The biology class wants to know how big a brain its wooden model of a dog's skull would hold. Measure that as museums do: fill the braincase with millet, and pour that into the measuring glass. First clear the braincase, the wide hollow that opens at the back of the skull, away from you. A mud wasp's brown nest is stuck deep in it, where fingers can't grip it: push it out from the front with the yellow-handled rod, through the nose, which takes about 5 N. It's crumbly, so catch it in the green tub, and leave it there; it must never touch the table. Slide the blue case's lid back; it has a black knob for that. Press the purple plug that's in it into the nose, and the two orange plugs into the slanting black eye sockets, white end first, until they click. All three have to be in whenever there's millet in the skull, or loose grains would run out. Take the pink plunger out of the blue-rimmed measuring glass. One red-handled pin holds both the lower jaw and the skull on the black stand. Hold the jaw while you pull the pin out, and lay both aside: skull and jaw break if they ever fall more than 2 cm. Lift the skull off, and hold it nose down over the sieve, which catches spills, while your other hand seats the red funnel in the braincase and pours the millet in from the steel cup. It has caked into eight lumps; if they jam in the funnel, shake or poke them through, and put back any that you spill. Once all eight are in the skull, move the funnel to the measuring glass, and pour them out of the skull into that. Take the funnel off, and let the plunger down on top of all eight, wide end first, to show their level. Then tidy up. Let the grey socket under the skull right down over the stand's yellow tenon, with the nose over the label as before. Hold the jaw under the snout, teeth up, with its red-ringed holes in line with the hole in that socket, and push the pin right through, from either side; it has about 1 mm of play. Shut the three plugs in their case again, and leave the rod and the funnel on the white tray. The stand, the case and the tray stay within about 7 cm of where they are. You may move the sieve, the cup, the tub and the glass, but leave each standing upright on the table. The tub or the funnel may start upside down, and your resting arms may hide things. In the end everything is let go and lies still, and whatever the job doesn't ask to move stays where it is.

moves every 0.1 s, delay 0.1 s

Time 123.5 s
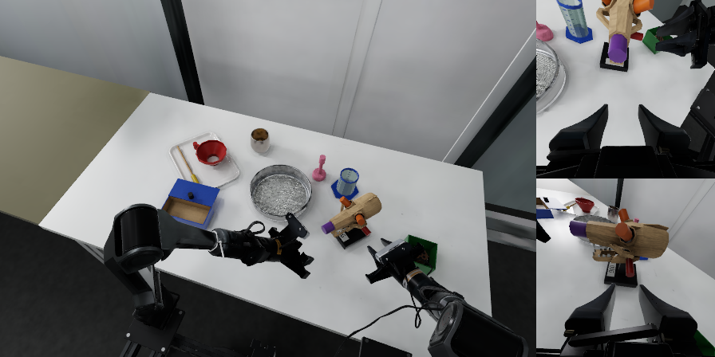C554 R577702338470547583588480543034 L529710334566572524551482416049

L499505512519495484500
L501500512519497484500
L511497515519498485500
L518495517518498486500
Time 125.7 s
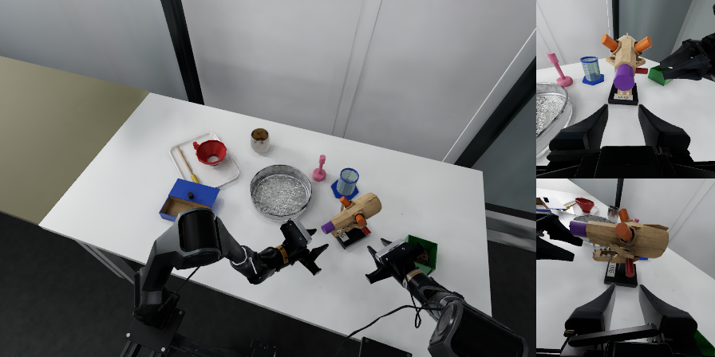C554 R577702338470547583588480543034 L541711346581534549553497415049

hold
hold
hold
hold
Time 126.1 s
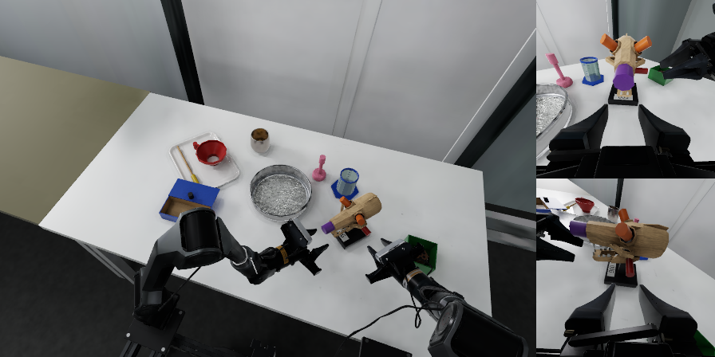C554 R577702338470547583588480543034 L541711346581533549553497415049

hold
R497502509501499501500 L508500505501501498500
R495504518501497501500 L516500509502502496500
R494503524502497501500 L521499512502502496500
R495501525502498500500 L520499511502502496500
R496500522502498500500 L516500509501501497500
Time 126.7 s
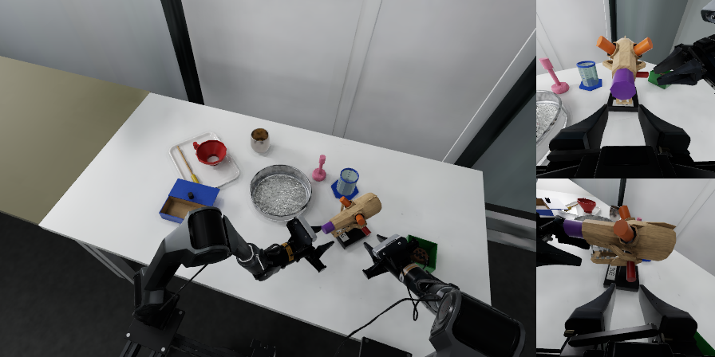C554 R575704343467547581587482546034 L547711349583529548551498414049

R498499514 L509501505
R499500511 L508500504
R498501510 L508499504
R498501511 L508500504
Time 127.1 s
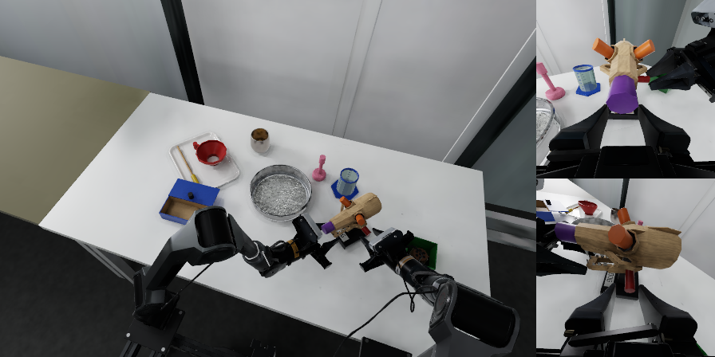C554 R573704347464546581586482548034 L551710351584526548550499413049

R499501511 L507502504
R500501510 L506504503
R500501509 L505504503
R500502508 L505504503
